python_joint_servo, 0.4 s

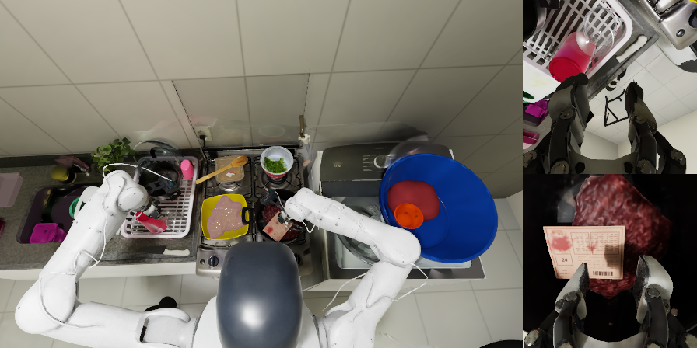R joints 23 -49 -18 -105 9 13 67, 424 -112 120, 17 19 -97, 76 -65 0, 52. L joints -74 -31 60 -97 -26 -28 -81, 395 371 268, 7 -4 -100, -74 -67 -2, 39. Camera 69 -21 1201, 46 0 -89, -1 -100 -1
right.servo_j([0.400, -0.849, -0.311, -1.836, 0.159, 0.223, 1.165])
right.gripper.move(0.052)
left.servo_j([-1.287, -0.545, 1.055, -1.696, -0.460, -0.482, -1.416])
left.gripper.move(0.039)

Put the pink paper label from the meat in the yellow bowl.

right.servo_j([0.339, -0.845, -0.353, -1.833, 0.115, 0.223, 1.103])
left.servo_j([-1.450, -0.420, 1.250, -1.918, -0.262, -0.527, -1.306])
left.gripper.move(0.038)
